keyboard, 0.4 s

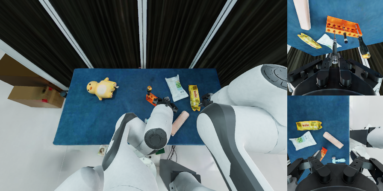R 259 515 125, 0 100 1, -8 1 -100, 85. L 127 611 232, 28 71 65, -91 -2 41, 14. Camera 829, 0 92 40, 100 0 0

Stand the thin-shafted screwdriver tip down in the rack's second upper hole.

L> f23 x14
